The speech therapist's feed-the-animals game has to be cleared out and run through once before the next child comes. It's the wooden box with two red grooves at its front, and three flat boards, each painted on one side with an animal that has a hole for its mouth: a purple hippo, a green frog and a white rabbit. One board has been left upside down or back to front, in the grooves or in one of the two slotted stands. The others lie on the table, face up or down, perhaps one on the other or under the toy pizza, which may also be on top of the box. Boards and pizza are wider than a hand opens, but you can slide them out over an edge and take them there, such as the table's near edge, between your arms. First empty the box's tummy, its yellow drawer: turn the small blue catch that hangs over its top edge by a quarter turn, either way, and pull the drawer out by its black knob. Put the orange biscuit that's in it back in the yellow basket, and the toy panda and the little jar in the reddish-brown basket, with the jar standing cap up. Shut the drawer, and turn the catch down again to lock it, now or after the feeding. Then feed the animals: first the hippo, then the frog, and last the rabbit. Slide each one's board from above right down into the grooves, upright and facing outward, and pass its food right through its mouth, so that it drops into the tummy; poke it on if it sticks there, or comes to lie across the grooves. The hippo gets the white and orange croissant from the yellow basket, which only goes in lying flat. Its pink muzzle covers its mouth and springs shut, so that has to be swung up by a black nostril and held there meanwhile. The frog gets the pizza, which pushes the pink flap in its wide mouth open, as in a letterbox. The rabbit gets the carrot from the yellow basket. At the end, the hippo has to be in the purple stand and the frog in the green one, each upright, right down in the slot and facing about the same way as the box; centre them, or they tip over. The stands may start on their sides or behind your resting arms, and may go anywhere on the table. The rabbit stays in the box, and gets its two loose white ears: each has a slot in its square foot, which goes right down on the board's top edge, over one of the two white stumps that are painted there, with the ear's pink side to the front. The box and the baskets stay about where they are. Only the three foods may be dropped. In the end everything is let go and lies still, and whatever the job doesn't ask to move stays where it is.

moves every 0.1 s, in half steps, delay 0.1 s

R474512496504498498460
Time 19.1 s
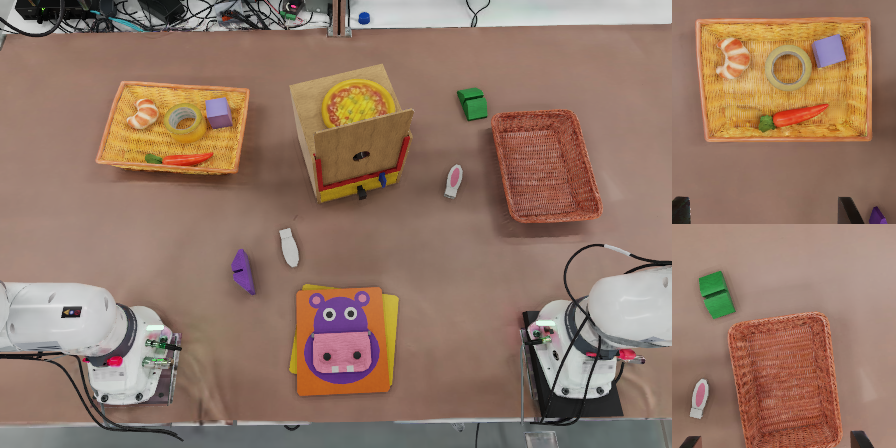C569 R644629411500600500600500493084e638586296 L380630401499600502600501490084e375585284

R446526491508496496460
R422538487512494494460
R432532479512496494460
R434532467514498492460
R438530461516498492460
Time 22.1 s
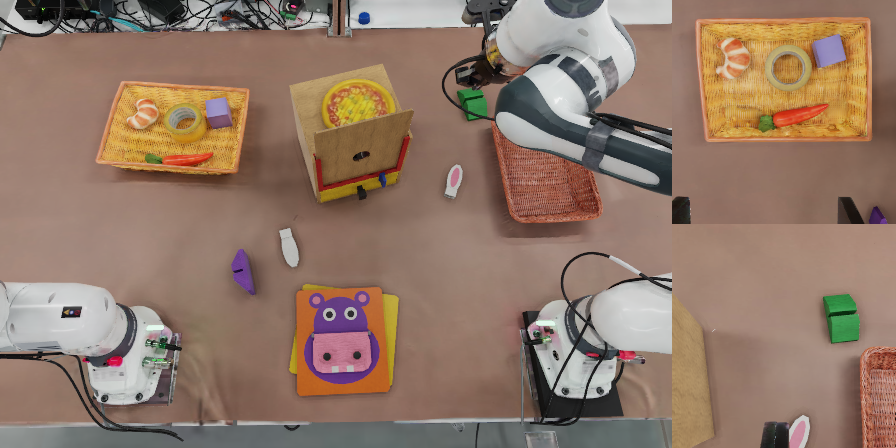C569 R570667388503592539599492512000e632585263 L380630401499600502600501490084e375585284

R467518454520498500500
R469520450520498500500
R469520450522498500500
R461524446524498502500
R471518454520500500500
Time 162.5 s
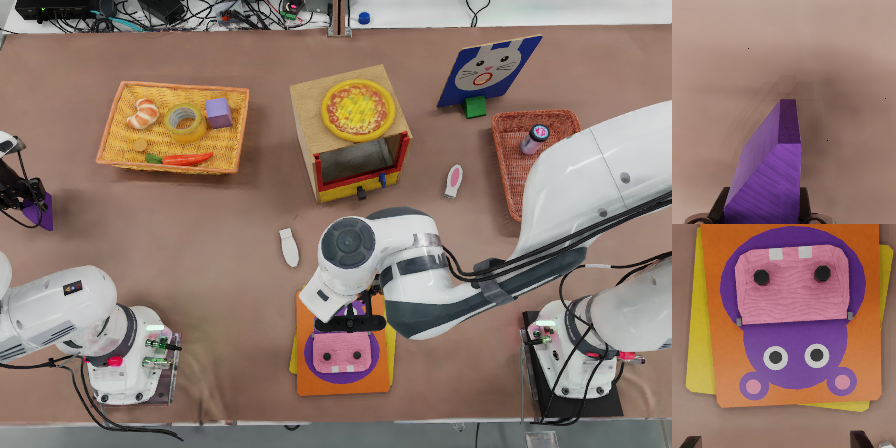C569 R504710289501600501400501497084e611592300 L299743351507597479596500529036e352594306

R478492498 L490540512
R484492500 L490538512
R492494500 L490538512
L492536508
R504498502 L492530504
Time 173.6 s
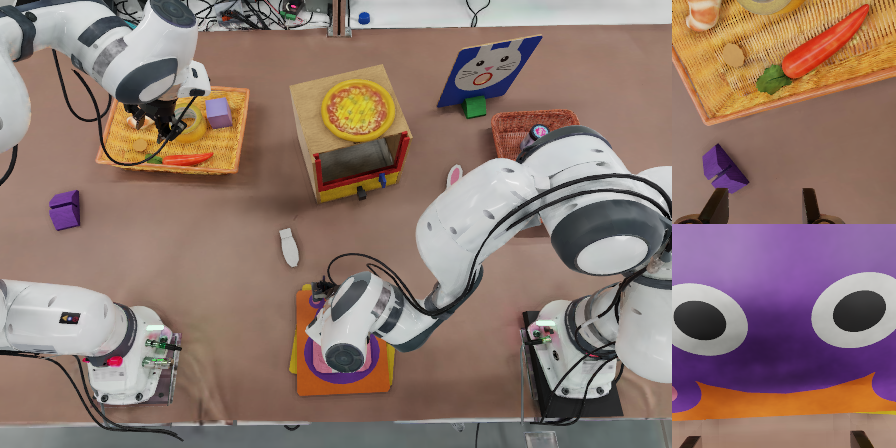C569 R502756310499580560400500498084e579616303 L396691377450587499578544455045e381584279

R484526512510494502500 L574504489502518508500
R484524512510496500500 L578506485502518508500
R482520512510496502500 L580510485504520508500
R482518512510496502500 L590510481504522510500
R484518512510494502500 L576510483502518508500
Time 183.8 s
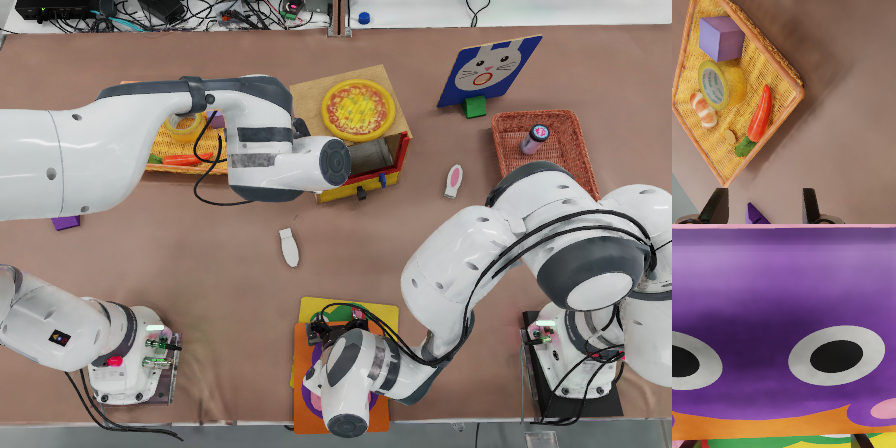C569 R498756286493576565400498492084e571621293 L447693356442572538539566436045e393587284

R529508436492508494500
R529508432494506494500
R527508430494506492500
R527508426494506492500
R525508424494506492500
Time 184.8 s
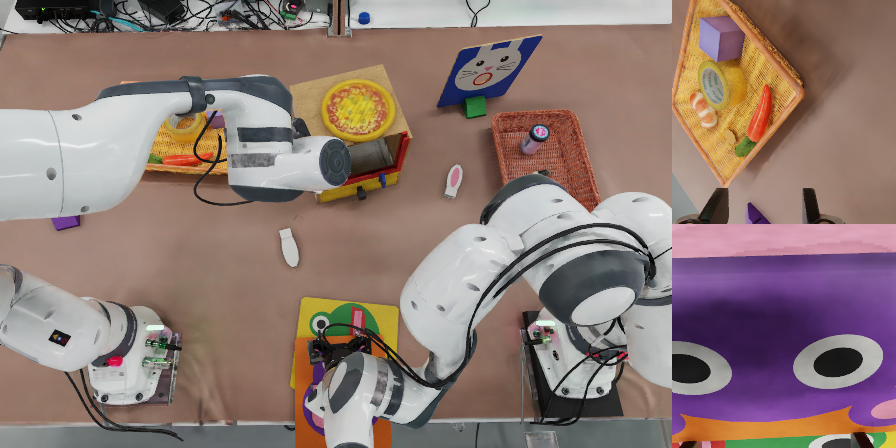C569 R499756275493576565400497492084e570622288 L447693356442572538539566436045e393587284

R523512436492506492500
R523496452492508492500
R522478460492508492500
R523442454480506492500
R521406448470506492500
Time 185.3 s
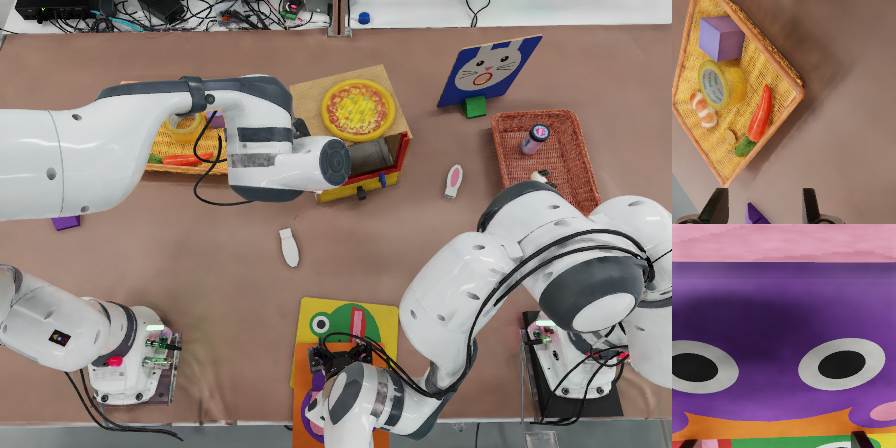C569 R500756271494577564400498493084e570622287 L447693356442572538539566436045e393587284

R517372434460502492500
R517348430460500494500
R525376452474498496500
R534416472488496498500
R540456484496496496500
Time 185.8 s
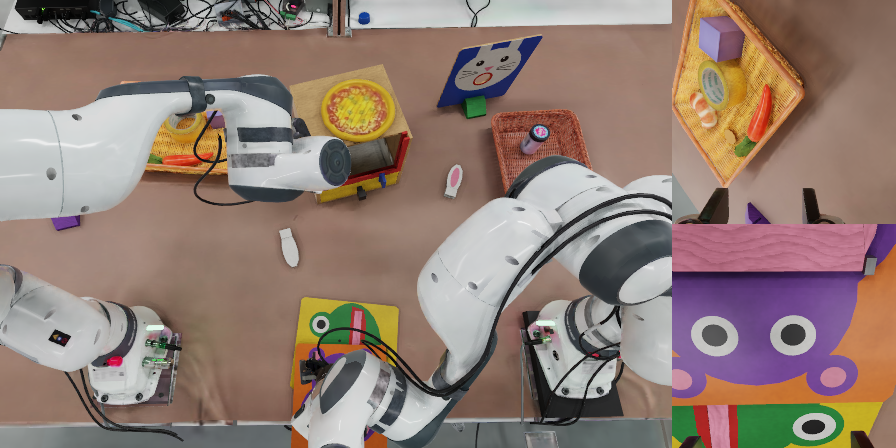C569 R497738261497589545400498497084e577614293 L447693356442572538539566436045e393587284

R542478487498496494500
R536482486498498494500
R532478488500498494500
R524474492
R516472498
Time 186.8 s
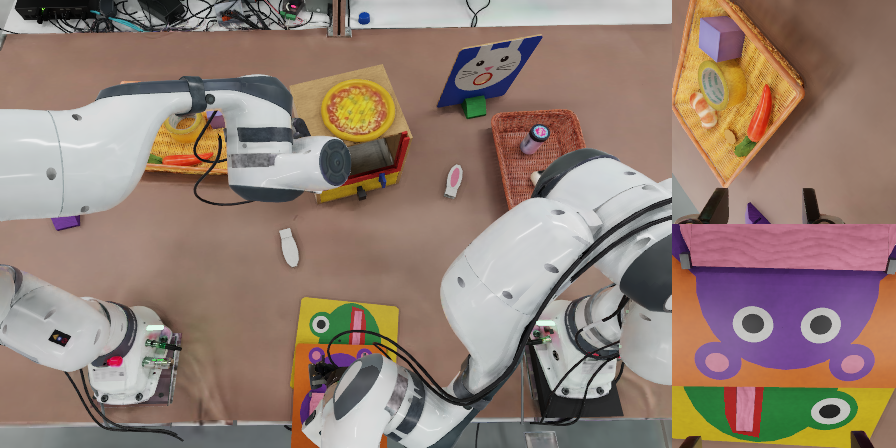C569 R503734260498589546400500495084e582608291 L447693356442572538539566436045e393587284

R496508498
R496508496
R496508496
R496508496
R496508496
R496508496
R496508496
R496506496
R494502496
R492500498
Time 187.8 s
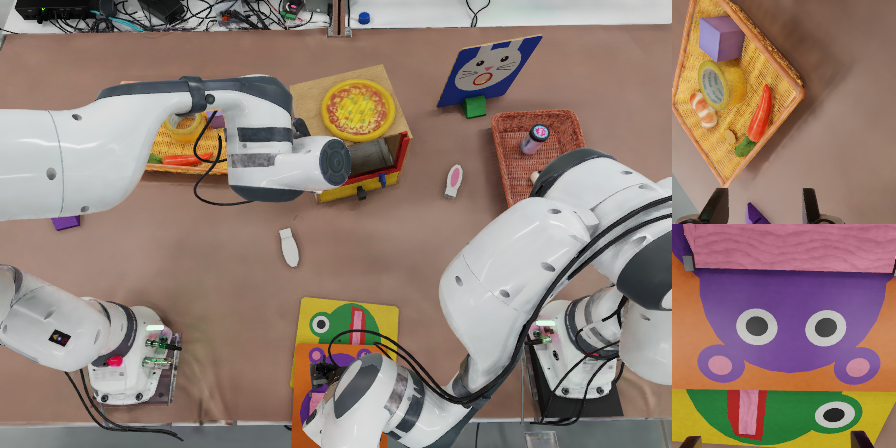C569 R503735260499589545400501495084e582608291 L447693356442572538539566436045e393587284

R492498498
R494498500
hold
hold
hold
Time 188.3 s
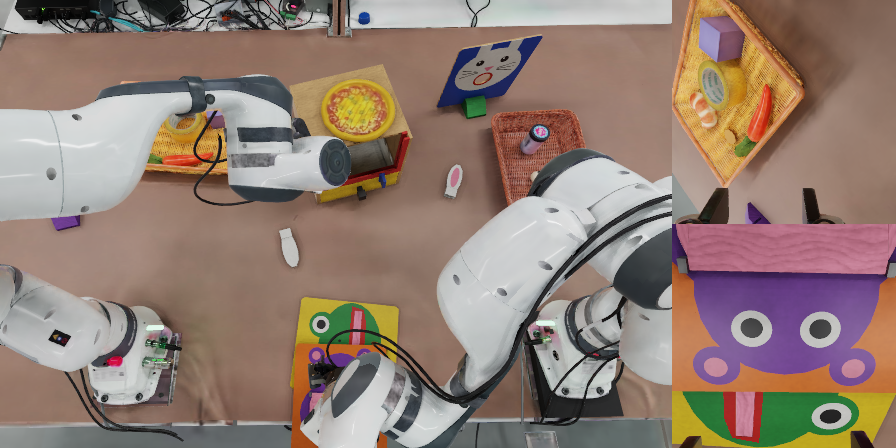C569 R502735259499589545400501496084e581608291 L447693356442572538539566436045e392586283

hold
R494482478512508510461 L514494486490502490500
R491464458522516520461 L528490472478504478500
R489454438532522530461 L538482462468504470500
R485450428538524536476 L540470460466504466500
R485460428539524542491 L538468462466506466500
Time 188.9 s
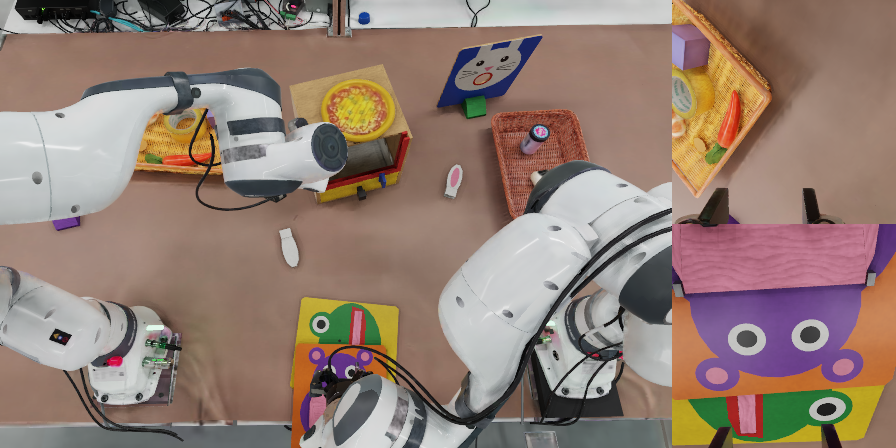C569 R502730251495584553400491504045e579609284 L453693350453584528546550426045e390586280

R483472434539524544500 L540470460466506464500
R483490438535522546500 L541476458466506464500
R483502440533520548500 L541480458466504466500
R485510440529516552500 L539482456464504466500
R487512438527514554500 L539484454464506466500
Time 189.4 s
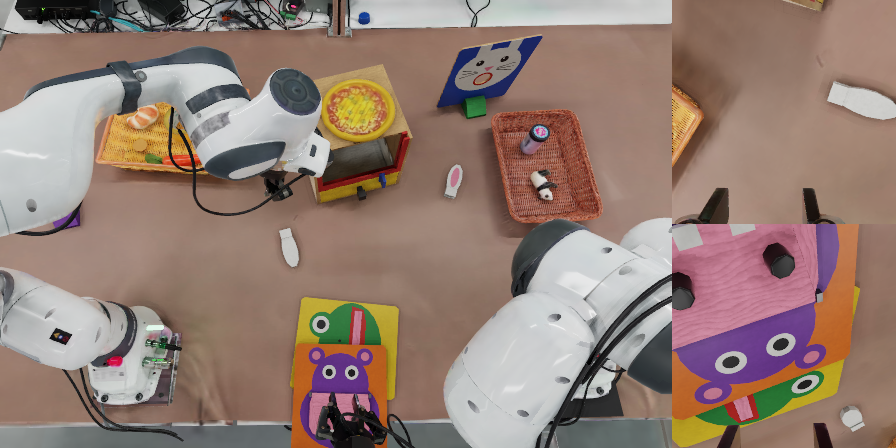C569 R502727238483570570407466511044e576613268 L461688343473596510551523417045e386584273

R491512438525512556500 L541484454462506466500
R493508436525510556500 L543482455462506466500
R495506436521506558500 L545482451462506466500
R497506434521504560500 L547480451462506466500
R499508434517500562500 L549480449462506466500
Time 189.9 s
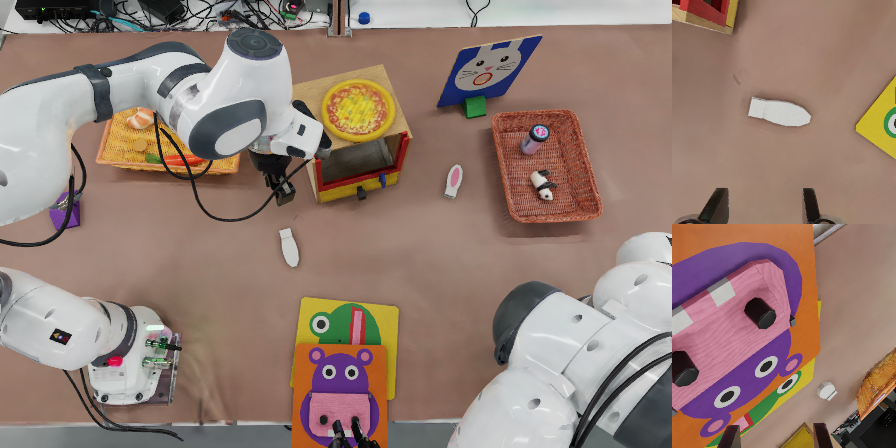C569 R504731224466549580425435508044e572624250 L470684334499599485549487414045e383584271

R501508434515500562500 L549478447462506466500
R505512432513496562500 L547478447460506466500
R507512432511496562500 L545478443458506467500
R511516430511494564500 L543480441456508467500
R513518428509492564500 L543482441456508469500
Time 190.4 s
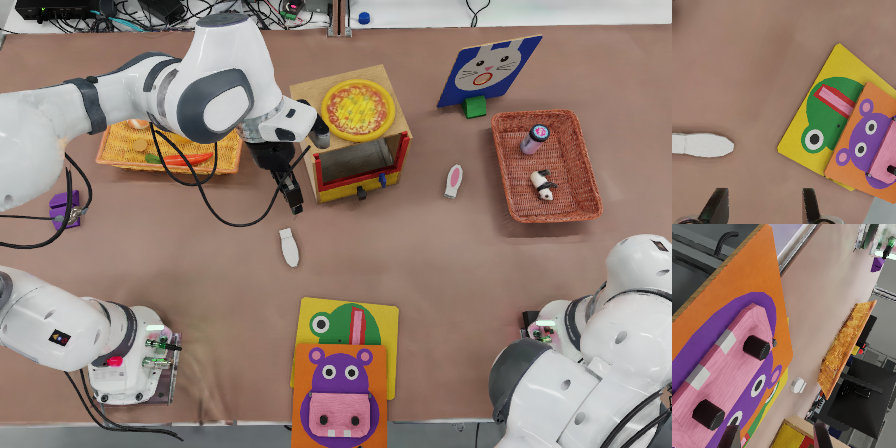C569 R507735212452531582449414502044e573634236 L479680328520592466540461418045e382584272

R515520428507490564500 L545486441454510469500
R517520426505488564500 L547488441454510469500
R517520426505488564500 L549490443452510467500
R517518430503488562500 L549492447454510469500
R509510446503490550500 L537496458462508478500
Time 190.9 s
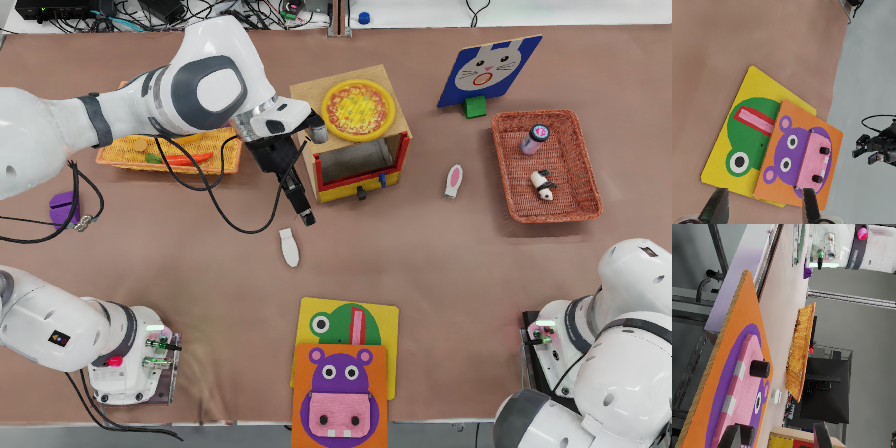C569 R513742199440509579481402497044e579649221 L487675318537575446525435428045e383584275

R500500466502494534500 L534494460464510480500
R490488482500496522500 L534492460466510480500
R482480492500498516500 L534490460466510480500
R482474496500498512500 L526494470472508486500
R484474496500498512500 L522496474474506490500
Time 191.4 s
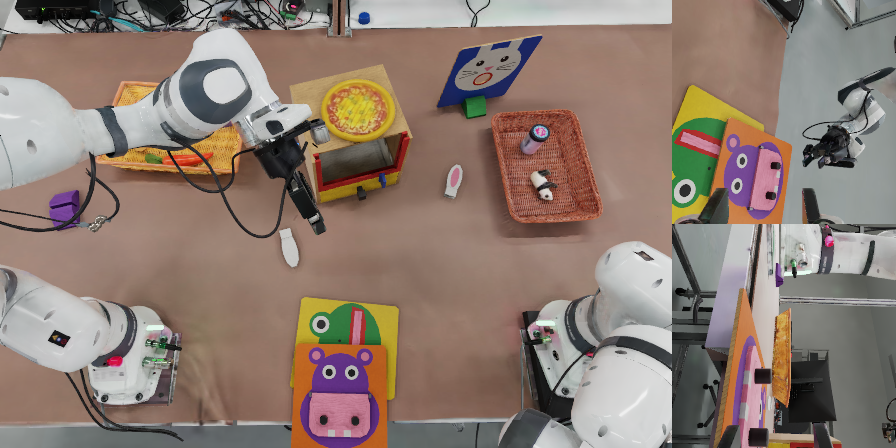C569 R515745194438499578495400495044e583659214 L493673312546558433511421439045e385585280

R490478496500496510500 L520494476476506490500
R492482496500496508500 L520492476476508490500
R496488498500498506500 L520494474476508490500
R498492498 L522496476476508490500
R500494498 L522496476476508490500
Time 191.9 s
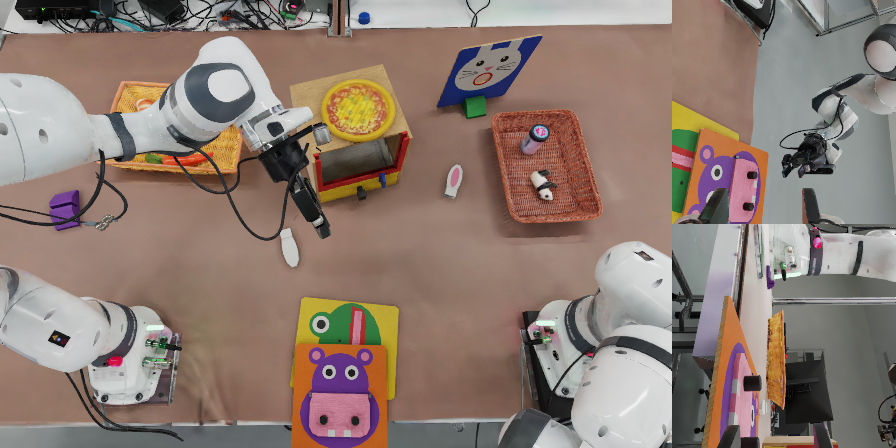C569 R513743194437497578499400495044e583659214 L495672310549551429506417445045e386585283

R500494498 L518498480478506492500
R502496498 L514498484482506494500
R500496498 L510498488486506498500
L508498490488506498500
L508498490488506500500
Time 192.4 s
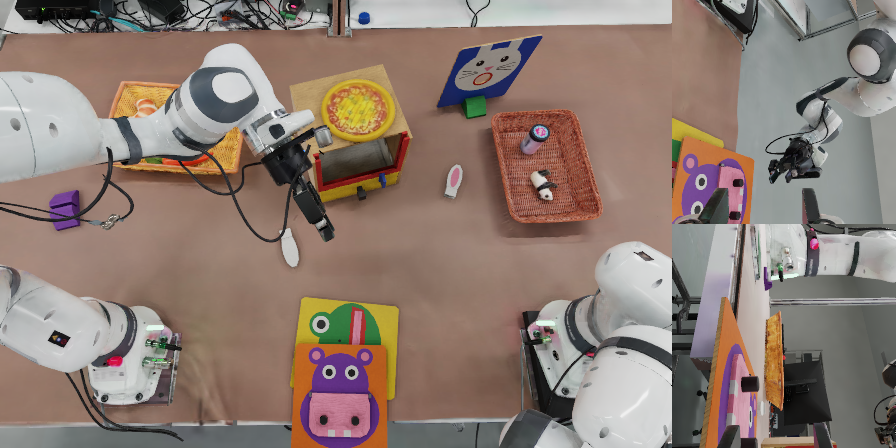C569 R514743193437496577500400495044e583659214 L496671308550546426502414448045e387586285

L508498490488506500500
L510500494490504500500
L510500498492504500500
L508500502
L504498502
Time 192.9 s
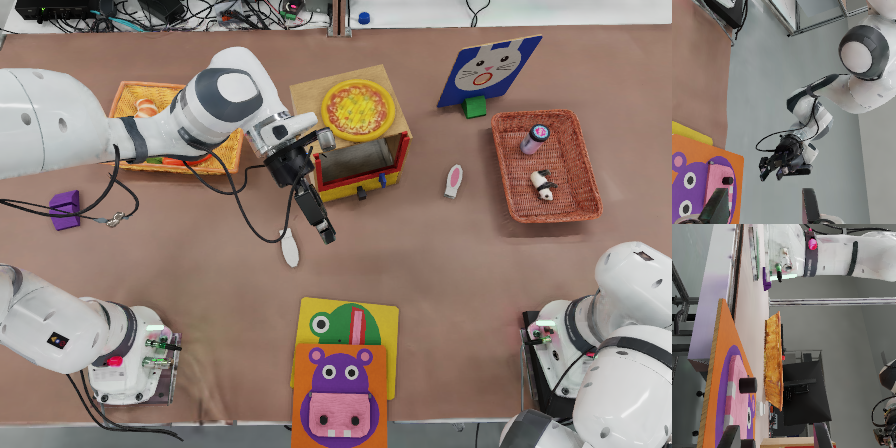C569 R513742193437496578500400495044e583659214 L497671307549542423500412452045e388586287

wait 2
L496498498
L496500498
L496500498
L496500498
L496500498
L496500498
L496500498
R492524512 L496500498
R484548522502500498500 L496500498
R474568534 L496500498
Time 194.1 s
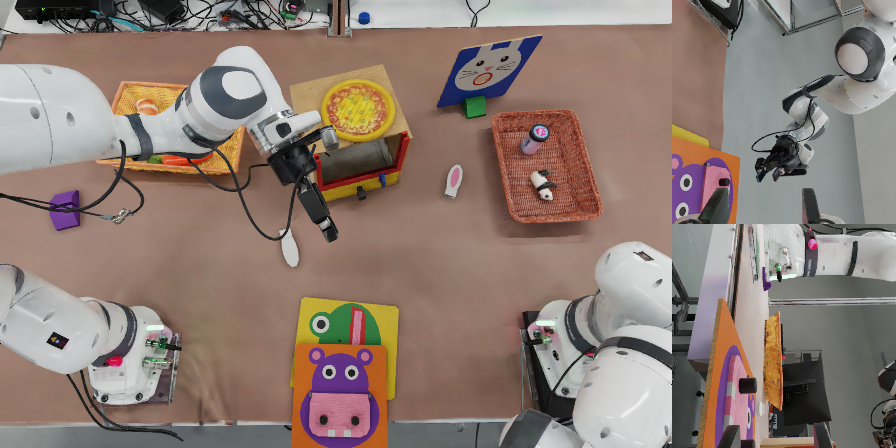C569 R513742194437496577500400495044e583659214 L498671308548541422500411454045e389587289

R470582540502500496500 L496500498
R463580548 L496500498
R457570545 L496502498
R462552534 L496504498
R464536528 L496504498
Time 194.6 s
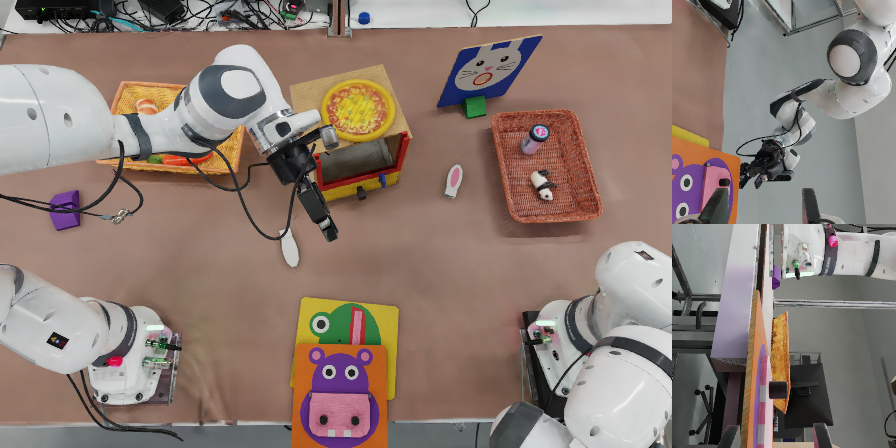C569 R507753203437496577497400492044e581664216 L498671308548541423500412453045e389587288

R468526522 L496504498
R470522518 L496504498
R472520518 L498502498
R478520514
R480518512
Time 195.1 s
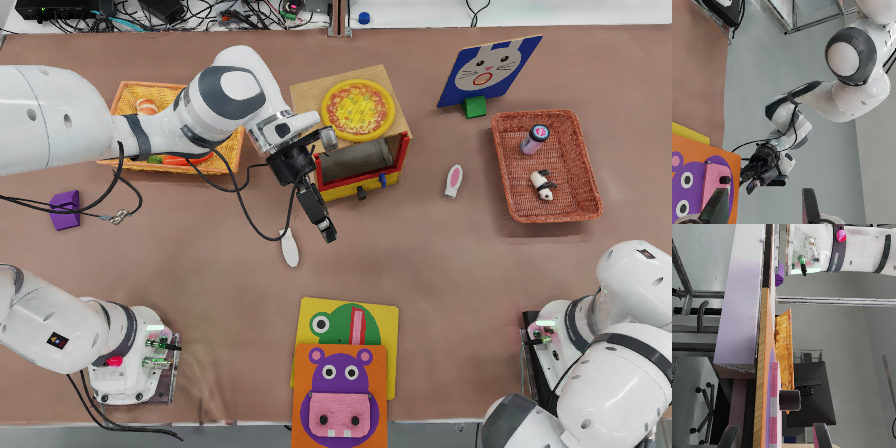C569 R503754208438496578497400493044e578664219 L497671307548541423500412453045e389587288

R482516510
R482516512
R480516512
R482514512
R486514508
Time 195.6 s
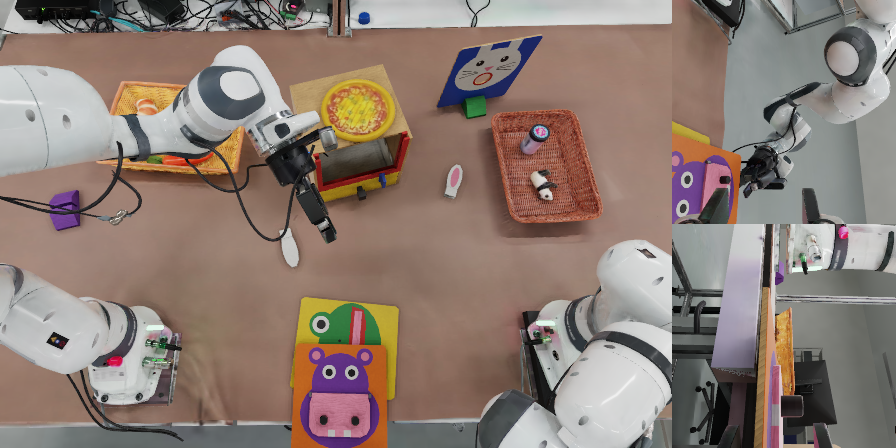C569 R501755209438496578497400493044e577665220 L497671307548541423500412453045e389586288

R490514504
R492514500498494502500
R492514500498494502500
R496512502
R498510504
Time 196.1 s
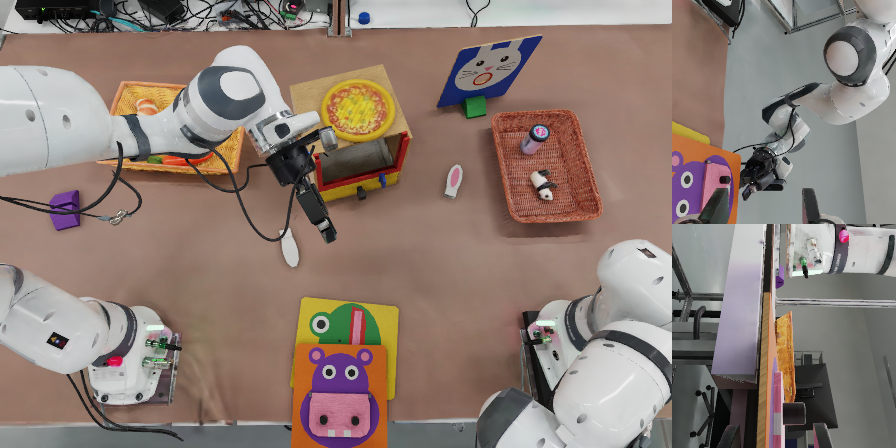C569 R500755210437496577498400493044e577665220 L497671307548541423500412453045e389586288

R500508502
R500506500
hold
hold
hold
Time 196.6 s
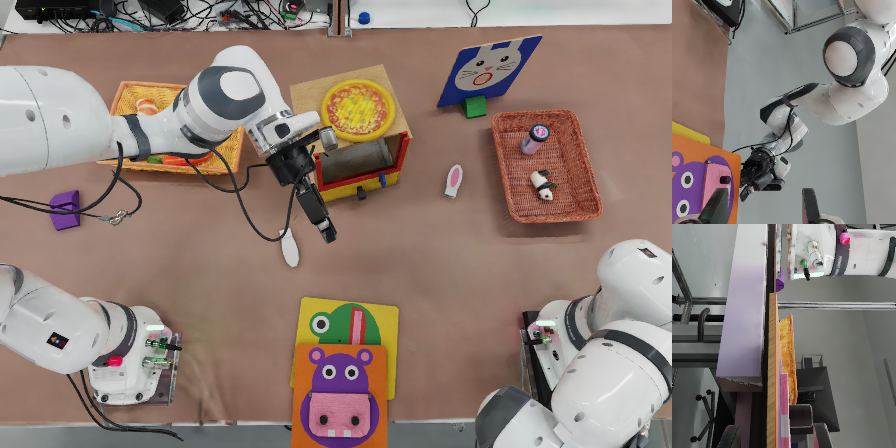C569 R499756210436496577498400493044e576665221 L497671307548542423500412453045e389586288

hold
hold
R500498500500502502460
R500498500500502502460
R500498500500502502460
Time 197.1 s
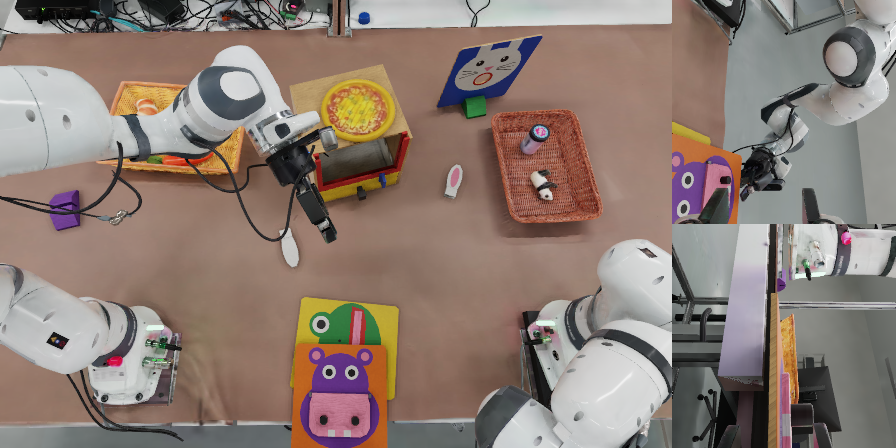C569 R500756210436496577498400494029e576665221 L497671307548542423500412453045e389586288

R500498500500502500471
R500498500500502500486
R500498500502502500494
R500498500502502500494
R502500500502502500494
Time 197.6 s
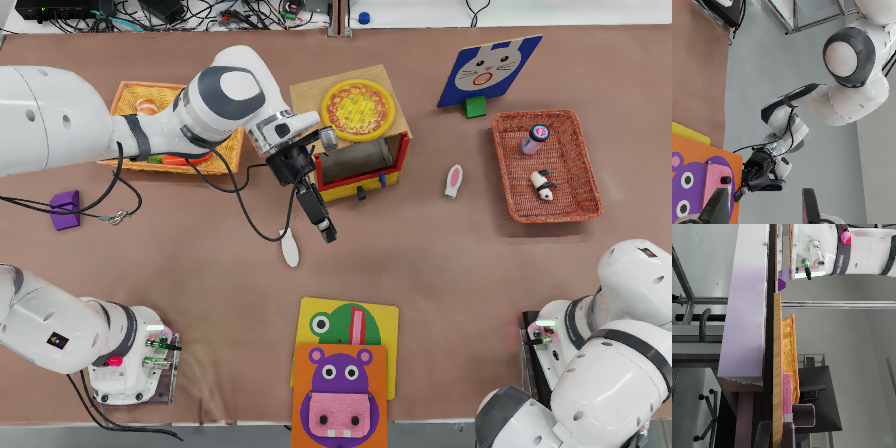C569 R499756210436497577498400494006e576665221 L497671307548542423500412453045e389586288

hold
hold
hold
hold
hold
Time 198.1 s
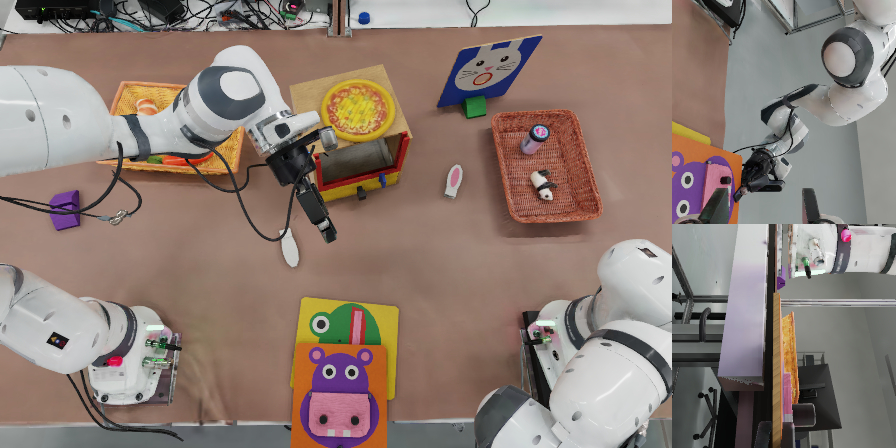C569 R499757210437496577498400494006e576666221 L497671307548542423500412453045e389586288

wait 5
R500496500
R500496500
R498496500
R498496500
R498496500
R498496500
R500496500
hold
hold
R500454504
R500412506
R504378528506498500494
R507358550512498498494
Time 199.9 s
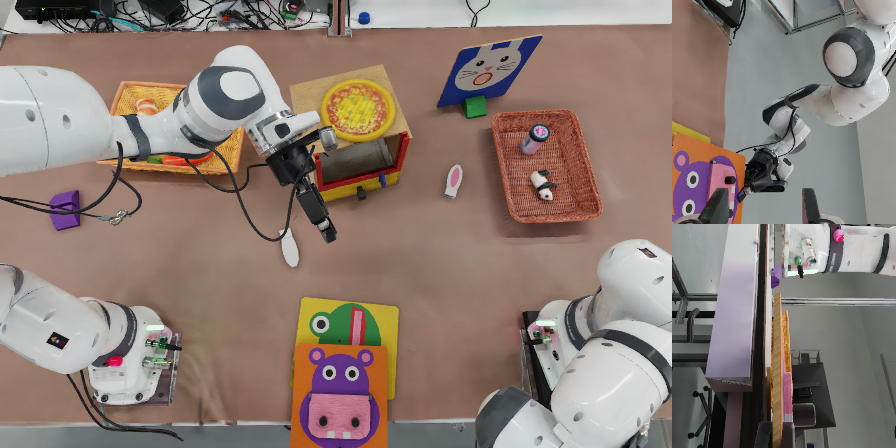C569 R499752210437494578500400492006e576664221 L497671307548542423500412453045e389586288

R517366588520498496494
R523382618526498496494
R524406628526496496494
R524424626526496496494
R523434614524494496494
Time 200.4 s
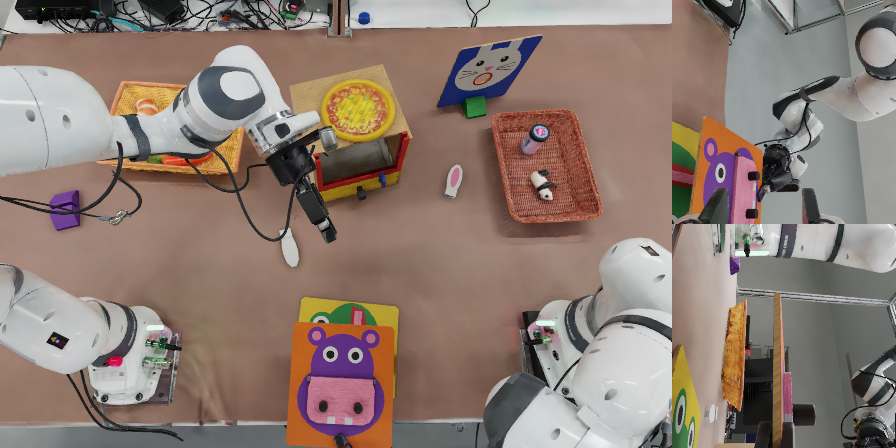C569 R500732222439483577500402479006e575647226 L497671307548542423500412453045e389586288

R523436604524494498494
R521434596522492498494
R517436588520492500494
R511448566514490500494
R507452558512490500494
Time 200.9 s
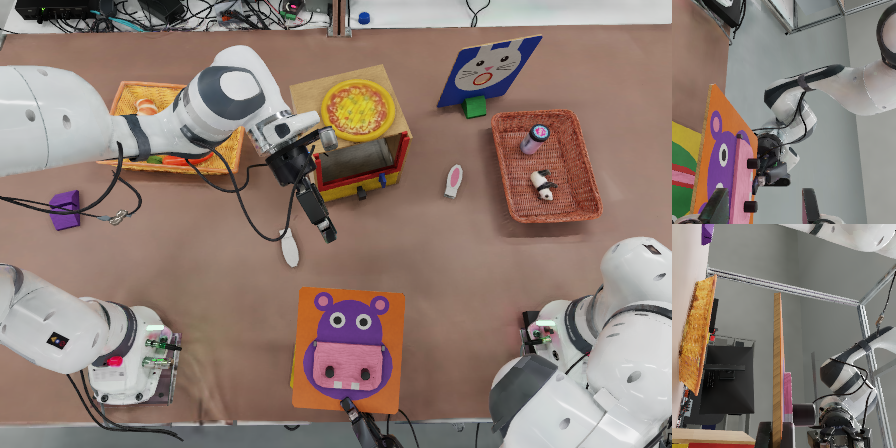C569 R503723239440472575498407464006e574639231 L497671307548542423500412453045e389586288

R503456550510488500494
R503460546510488500494
R501464544508490500494
R502466538506490500494
R500470534506490500494
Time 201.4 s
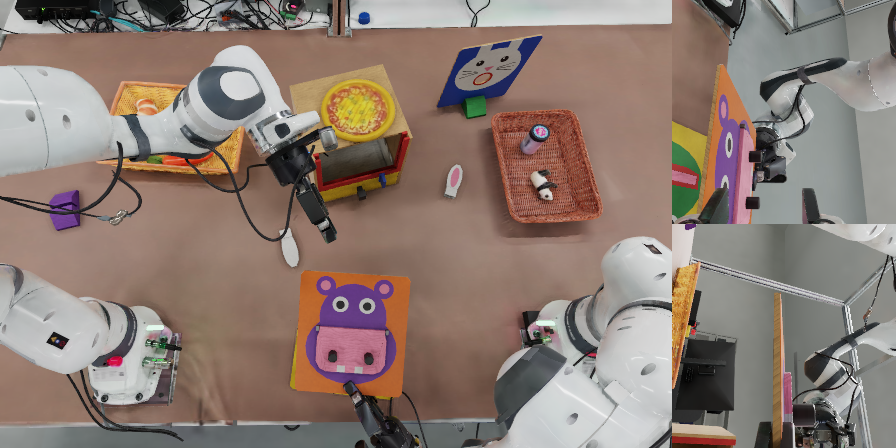C569 R505718247440466572498410457006e574635233 L497671307548542423500412453045e389586288

R500470530504490500494
R500472530504490500494
R498472528504490500494
R498472528504490500494
R498476522502490500494
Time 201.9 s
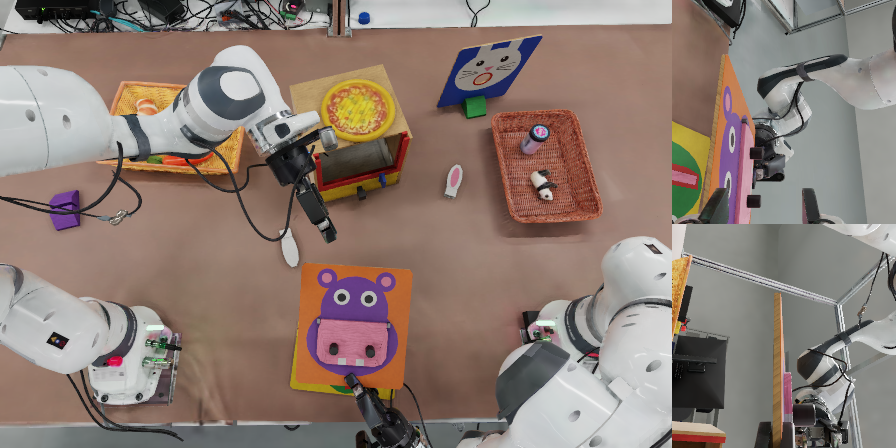C569 R505716250440464571498412453006e574633234 L497671307548542423500412453045e389586288

R498480518500490500494
R498482514500490500494
R496482512498490500494
R496482512498490500494
R496484512498490500494
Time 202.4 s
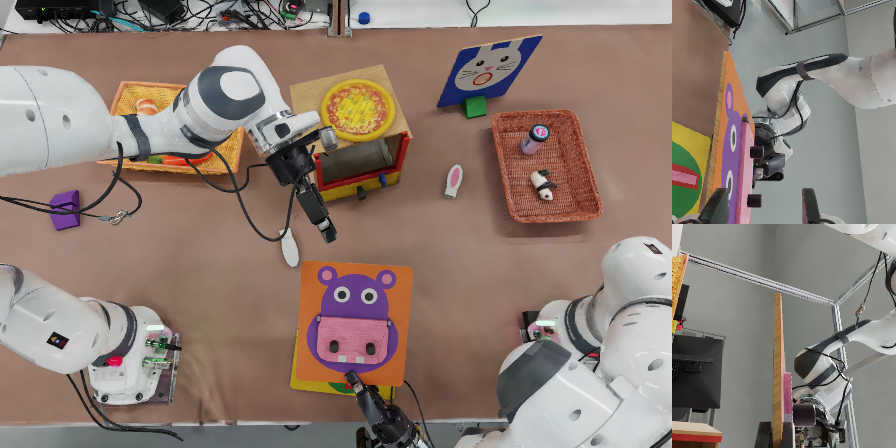C569 R505715251439463570499412453006e574633235 L497671307548542423500412453045e389586288

R500486514498492498494
R502494514498494498494
R502502510
R502508502
R500508498
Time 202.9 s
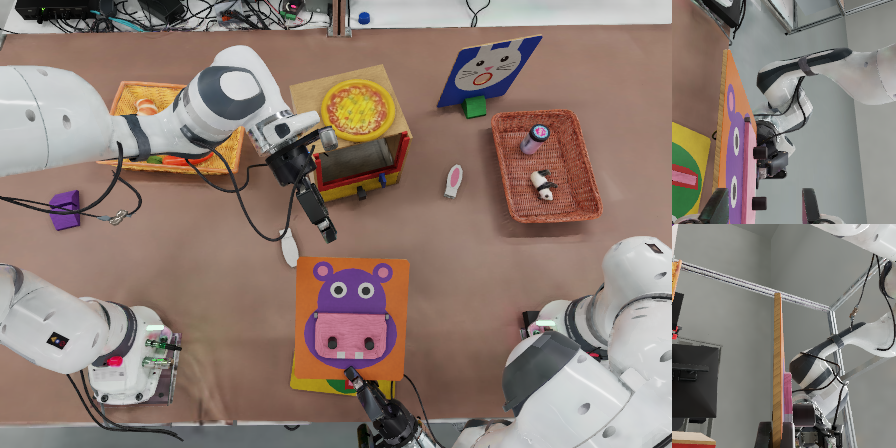C569 R505712253437463568501412453006e575629237 L497671307548541423500412453045e389586288

R498508496
R498504496
R498504496
R498502496
R498502496
R498502496
R498502496
R498502496
R498502496
R498504496
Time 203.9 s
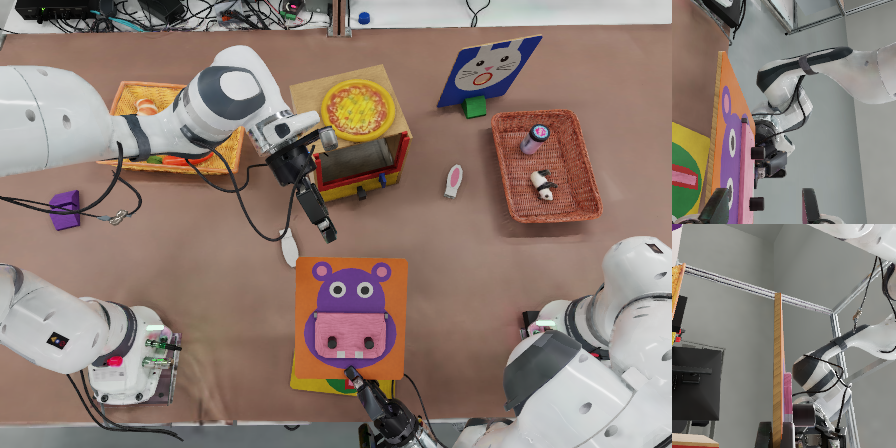C569 R505713253436464568500411454006e575629237 L497671307548541423500412453045e389586288

R500504496
R500504498
R502506498
R502506500
R502506500
R502504500
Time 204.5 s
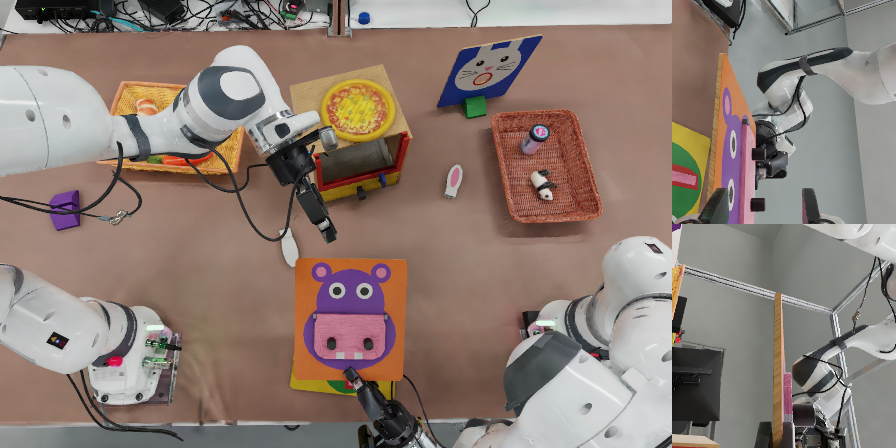C569 R505713252436464568501411454006e575629237 L497671307548541423500412453045e389586288

hold
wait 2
R502496502
R502496502
R502496502 L506530498498498500500
R502496502 L514560496
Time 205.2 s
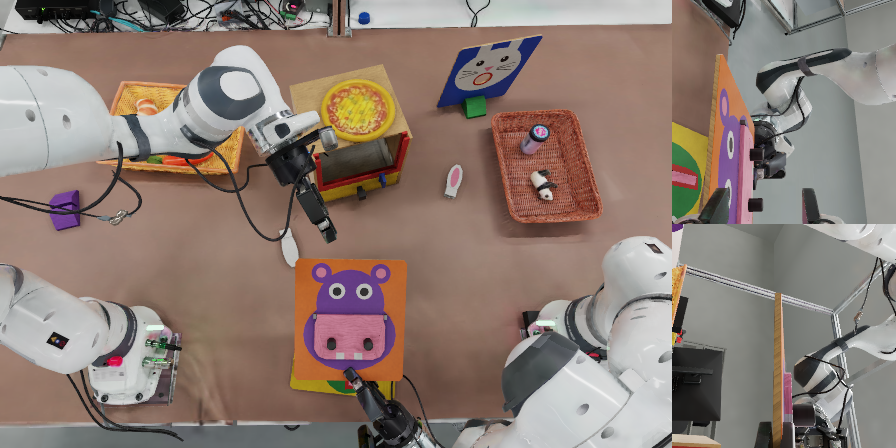C569 R504714252436464568500411454006e575630237 L497671307548541423500412453045e389587289

R502496502 L516566496
R502496502 L524578490498498502500
L528576486
L528564484
L528548474
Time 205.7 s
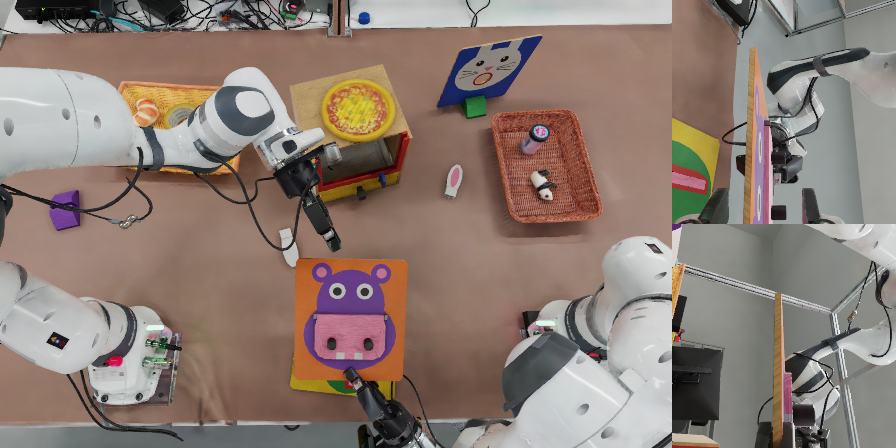C569 R505713252436464568500412453006e575630237 L500684305549540422501411455045e393589294

L528534470
L526526470
L522520472
L516518478
L514516482
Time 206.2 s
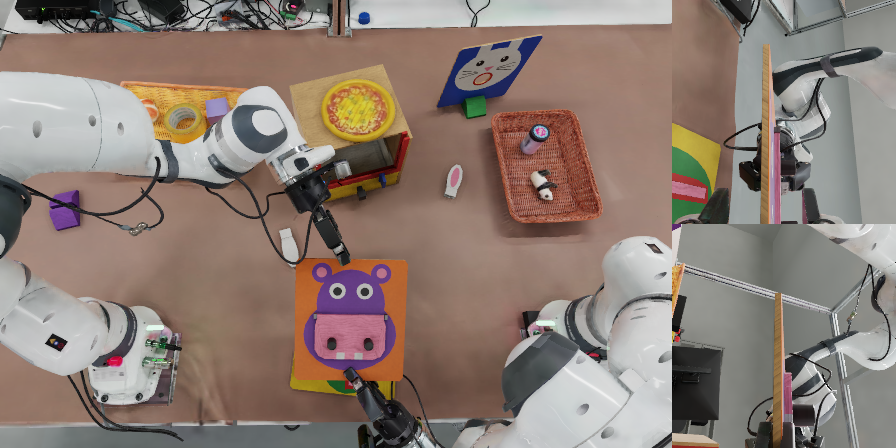C569 R505713252436464568500412453006e575630237 L504688301549539422501411455045e395590296

L514514484
L514514484
L514516482
L514516482
L512514486
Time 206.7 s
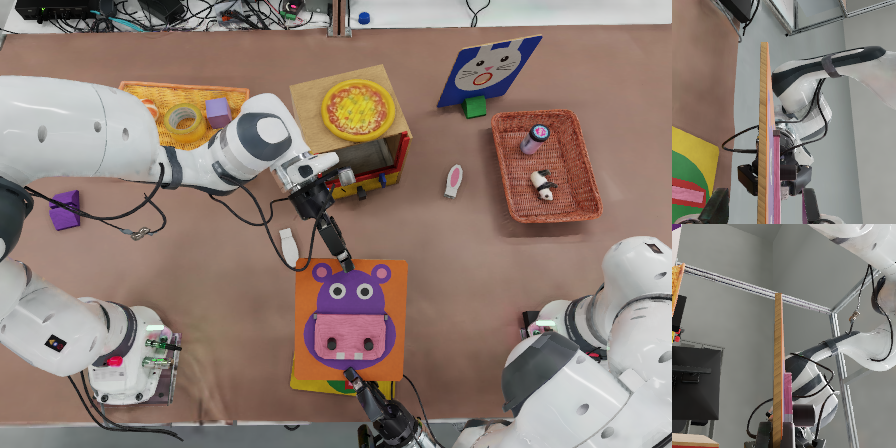C569 R505713252436464568500412453006e575630237 L506690298549540422501411455045e396590296

L508512492
L506510496
L506508498
L506508498
L506506498
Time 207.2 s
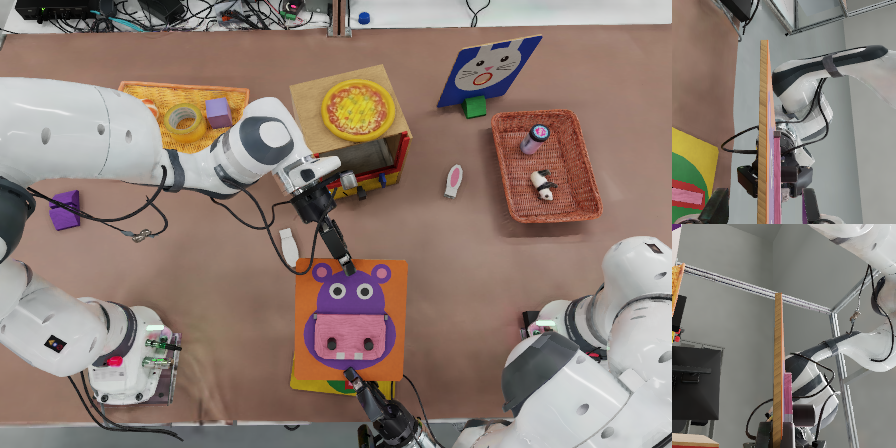C569 R505713252436464568500412453006e575630237 L507691297549540422501411455045e397590296

L504506496
L502504498
hold
hold
hold
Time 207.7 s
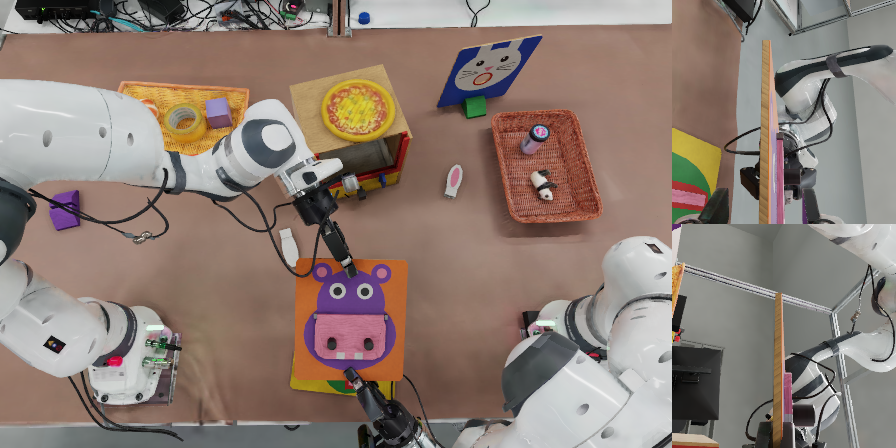C569 R505713252437464568500412453006e575630237 L507691296549541423501411454045e397590296

hold
hold
L500500500498500500460
L500498498498500500460
L500498498498500500460
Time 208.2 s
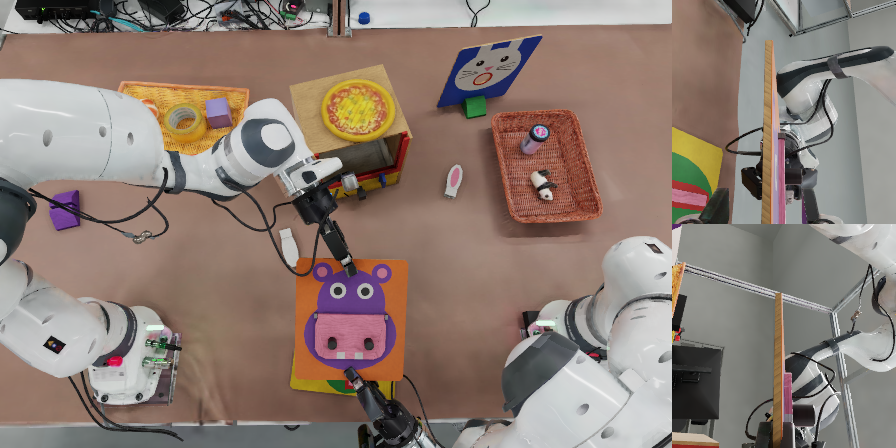C569 R505714252437464568500412453006e575630237 L507692297549541423502411454030e397590296

L500498498498500500470
L500498498498500500484
L498498498500500500494
L498498498500500500494
L498498498500500500494
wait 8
R500500500500500500534
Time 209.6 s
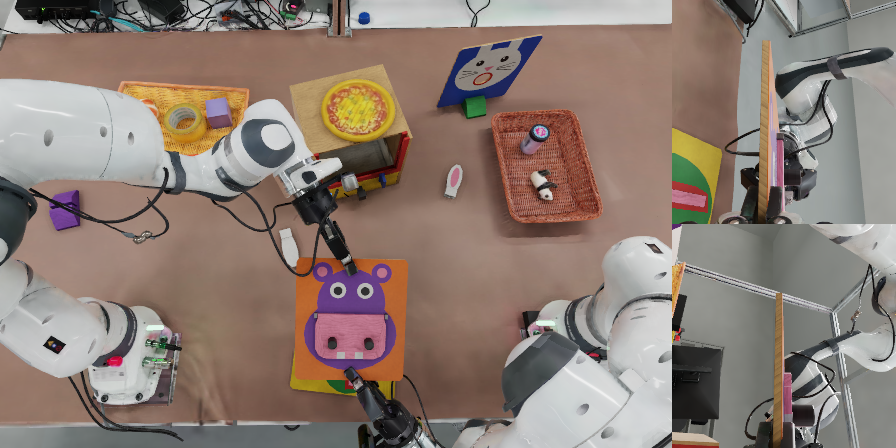C569 R505714252437464568500412453006e575630237 L507692297549541423502411454005e397591296

R500502498502500500534
R518512480502500500534
R532524464500500498523
R541534452498500498510 L502494504
R535534454 L504492504
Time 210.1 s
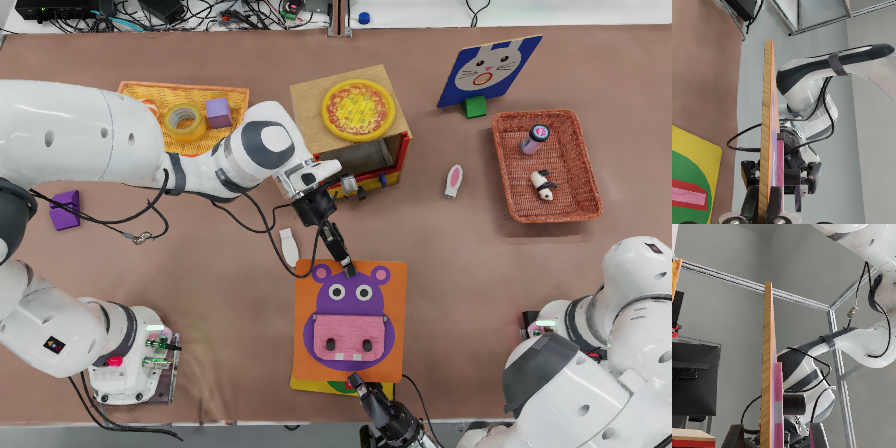C569 R507713251437463569500412453040e575630236 L507692296549540423502411454005e397590296

R531538458 L504492504
R524542466 L504492504
R522544472 L504494504
R518544474 L502494504
R516544476 L502496504
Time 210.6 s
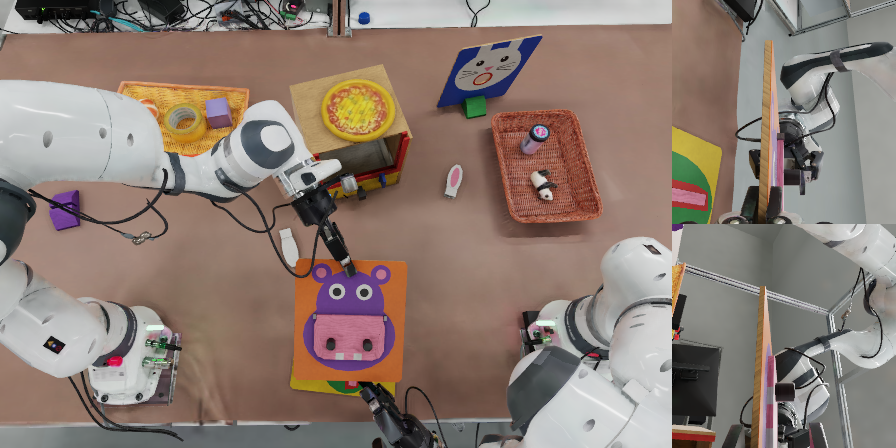C569 R513714245436464568499412452039e577631233 L507692296549541423501411454005e397590295

R514542476 L502498504
R514542476
R514542476
R512542478
R508540482
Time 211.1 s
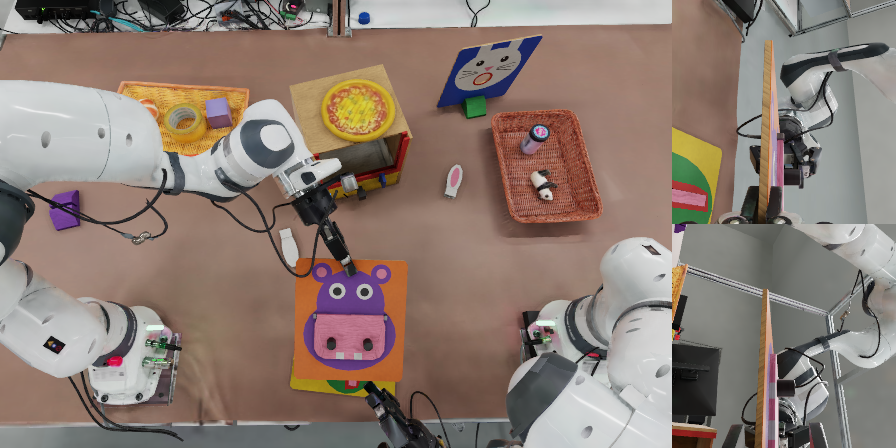C569 R515715242436464567499412452039e577632231 L507691296549541423501411454005e397590295

R506536486
R504534488
R502534490
R502534490
R502534490
